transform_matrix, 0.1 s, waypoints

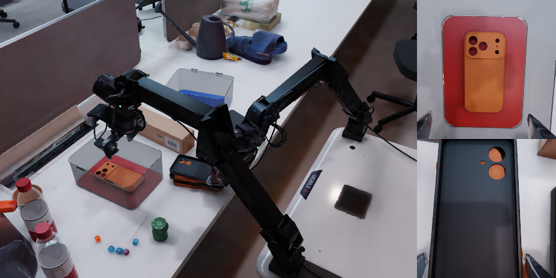R 290 151 54, 54 12 -83, 20 -98 -1, 88. L 523 286 142, 32 2 -95, 6 -100 0, 87. Camera -120 866 853, 40 -66 -63, -85 -52 0
right matrix: 0.813 0.205 0.544 0.290 0.167 -0.979 0.118 0.151 0.557 -0.005 -0.830 0.054; gripper: 0.088
left matrix: 0.946 0.061 0.317 0.523 0.058 -0.998 0.017 0.286 0.318 0.002 -0.948 0.142; gripper: 0.087

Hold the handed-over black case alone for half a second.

right matrix: 0.807 0.206 0.554 0.290 0.170 -0.979 0.116 0.150 0.566 0.001 -0.825 0.054; gripper: 0.089
left matrix: 0.945 0.060 0.320 0.523 0.058 -0.998 0.016 0.286 0.321 0.003 -0.947 0.142; gripper: 0.088
